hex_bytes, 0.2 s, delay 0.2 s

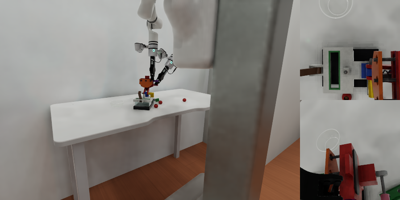R 43 147 1047, -55 81 -21, 18 35 92, 11. L 15 107 972, -2 100 -10, 19 10 98, 4. Camera 273, 0 24 97, 100 0 0

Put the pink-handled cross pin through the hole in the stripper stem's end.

805800802800800800FFF800800800800800800FFF
